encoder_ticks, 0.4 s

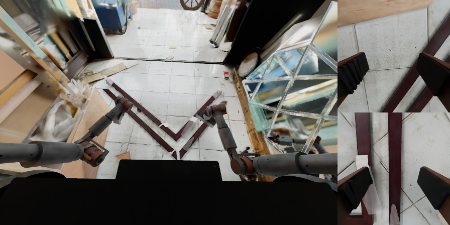R joints -80 99 98 -80 -23 77 49, 600 -292 138, 24 -21 -95, -66 -75 0, 68. L joints -107 -95 106 -70 15 92 -109, 612 398 153, 5 31 -95, 99 -16 1, 69. Torso joints 28. Base. Camera 157 1 972, 54 1 -84, 1 -100 0
1139,3176,3168,1134,1791,2920,2603,68,835,970,3251,1249,2224,3100,802,69,28,0,0,2048

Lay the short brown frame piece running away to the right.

1137,3164,3142,1116,1807,2948,2616,68,835,970,3251,1249,2224,3100,802,68,28,0,0,2048
